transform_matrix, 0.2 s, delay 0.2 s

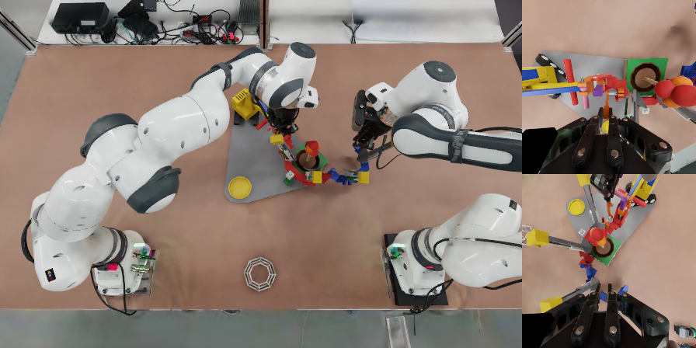R 333 -300 241, 1 19 -98, 98 -21 -3, 14. L 398 -40 182, -11 12 -99, -73 -69 0, 11. Camera -83 20 1058, 34 0 -94, 0 -100 0
right matrix: 0.214 0.977 0.010 0.333 0.958 -0.212 0.194 -0.300 0.192 -0.032 -0.981 0.241; gripper: 0.014
left matrix: 0.676 -0.728 -0.113 0.398 -0.719 -0.686 0.116 -0.040 -0.162 0.003 -0.987 0.182; gripper: 0.011

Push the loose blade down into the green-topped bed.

right matrix: 0.190 0.982 0.013 0.333 0.953 -0.188 0.237 -0.293 0.235 -0.033 -0.971 0.243; gripper: 0.000
left matrix: 0.682 -0.723 -0.109 0.400 -0.713 -0.691 0.117 -0.044 -0.160 -0.002 -0.987 0.183; gripper: 0.000
